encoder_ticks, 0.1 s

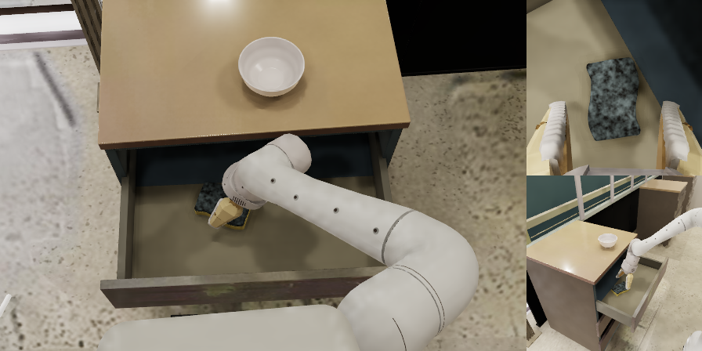R joints 0 31 37 88 -10 43 -23, 611 16 -178, 23 36 -91, 86 -52 1, 111. Camera 58 -15 1055, 44 -4 -90, -8 -100 0
2044,2405,2469,3050,1930,2540,1786,111

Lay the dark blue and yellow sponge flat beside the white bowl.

2044,2413,2468,3050,1929,2532,1791,110
